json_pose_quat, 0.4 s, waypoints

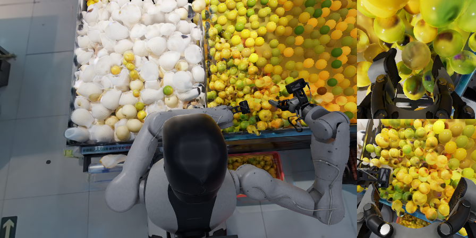R 356 -451 322, 77 29 -57, 37 -93 2, 121. L 364 -284 52, 31 -39 -87, -94 -23 -24, 53. Camera 22 31 1172, 29 -2 -96, -9 -100 -1
{"right": {"position": [0.356, -0.451, 0.322], "rotation": [0.077, -0.869, -0.170, -0.459], "gripper": 0.121}, "left": {"position": [0.364, -0.284, 0.052], "rotation": [0.049, 0.741, -0.621, 0.253], "gripper": 0.053}}

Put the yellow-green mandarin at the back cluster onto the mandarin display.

{"left": {"position": [0.363, -0.280, 0.060], "rotation": [0.047, 0.741, -0.619, 0.254], "gripper": 0.056}}
